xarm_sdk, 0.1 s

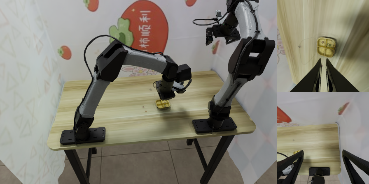R 268 -357 312, 46 0 -89, -1 -100 -1, 98. L 154 -85 77, 34 -1 -94, -92 -20 -34, 14. Camera -529 105 724, 75 -7 -66, -10 -100 0
right.set_servo_cartesian([267.9, -357.1, 311.6, -179.7, -27.3, -0.9])
right.set_gripper_position(850)
left.set_servo_cartesian([153.9, -84.7, 77.4, -160.3, -4.3, -79.5])
left.set_gripper_position(123)

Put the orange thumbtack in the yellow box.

right.set_servo_cartesian([268.0, -357.1, 311.8, -179.7, -27.4, -0.9])
left.set_servo_cartesian([157.0, -55.4, 92.5, -165.7, -4.2, -86.1])
left.set_gripper_position(118)
